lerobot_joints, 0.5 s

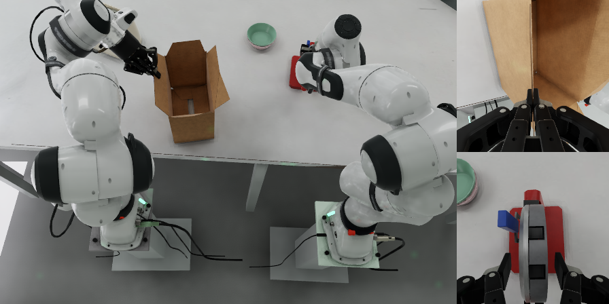R joints -24 -19 43 -146 12 156 18, 513 -248 144, 44 3 -90, -11 -99 -9, 56. L joints 35 -41 -29 -140 -47 85 17, 337 276 234, -11 -55 -83, 12 -84 53, 4. Camera -313 19 1129, 41 2 -91, 6 -100 1
{"right_j1.pos": -24.4, "right_j2.pos": -19.2, "right_j3.pos": 42.9, "right_j4.pos": -145.7, "right_j5.pos": 12.4, "right_j6.pos": 155.9, "right_j7.pos": 18.5, "right_grip.pos": 64, "left_j1.pos": 35.0, "left_j2.pos": -40.6, "left_j3.pos": -28.6, "left_j4.pos": -140.3, "left_j5.pos": -46.8, "left_j6.pos": 84.8, "left_j7.pos": 17.1, "left_grip.pos": 4}

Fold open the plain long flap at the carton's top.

{"right_j1.pos": -24.3, "right_j2.pos": -19.6, "right_j3.pos": 42.9, "right_j4.pos": -145.9, "right_j5.pos": 12.5, "right_j6.pos": 155.8, "right_j7.pos": 18.5, "right_grip.pos": 63, "left_j1.pos": 34.9, "left_j2.pos": -38.9, "left_j3.pos": -28.9, "left_j4.pos": -140.1, "left_j5.pos": -46.9, "left_j6.pos": 84.9, "left_j7.pos": 16.2, "left_grip.pos": 0}
